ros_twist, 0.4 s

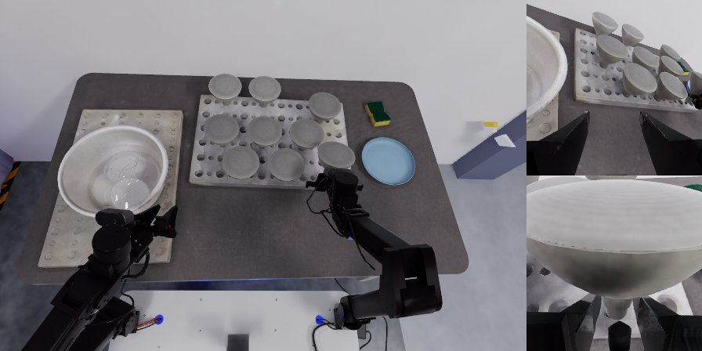R 424 -287 83, 84 -5 -54, -7 -100 -2, 32. L 249 185 218, 82 -39 -41, -19 -88 44, 54. Camera 2 -2 925, 44 -7 -90, -2 -100 7

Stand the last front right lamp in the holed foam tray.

right_twist: {linear: {x: 0.011, y: 0.005, z: -0.023}, angular: {x: -0.03, y: 0.00, z: 0.03}}
right_gripper: {position: 0.000}
left_twist: {linear: {x: -0.011, y: 0.012, z: 0.014}, angular: {x: -0.03, y: 0.03, z: 0.03}}
left_gripper: {position: 0.054}
